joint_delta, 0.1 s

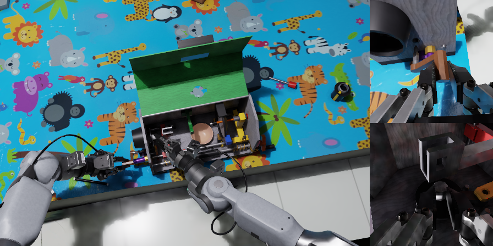R joints -50 75 -21 79 125 14 3, 538 102 357, 76 53 -37, -43 -2 -90, 17. L joints 22 -39 37 -63 -23 -18 55, 475 208 335, 12 -70 -70, -99 -4 -13, 15. Camera 105 84 1605, 35 -6 -93, -17 -99 0

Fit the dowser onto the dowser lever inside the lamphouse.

R500500500500500500500483 L506506500480504509482485
